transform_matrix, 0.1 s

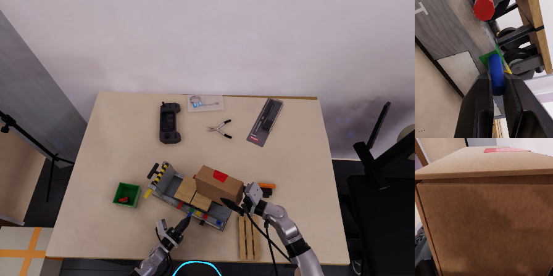R 334 -73 244, 43 89 -18, 87 -46 -20, 56. L 279 68 65, 82 -57 -8, -13 -32 94, 12. Camera 67 -24 1099, 48 3 -88, 5 -100 -1
right matrix: 0.257 0.867 0.426 0.334 0.070 -0.456 0.887 -0.073 0.964 -0.199 -0.178 0.244; gripper: 0.056
left matrix: 0.562 -0.131 0.817 0.279 0.757 -0.316 -0.572 0.068 0.333 0.940 -0.078 0.065; gripper: 0.012

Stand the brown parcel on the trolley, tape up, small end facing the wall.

right matrix: 0.219 0.903 0.371 0.349 0.124 -0.403 0.907 -0.047 0.968 -0.153 -0.201 0.240; gripper: 0.049
left matrix: 0.563 -0.131 0.816 0.278 0.756 -0.317 -0.573 0.068 0.334 0.939 -0.079 0.065; gripper: 0.000
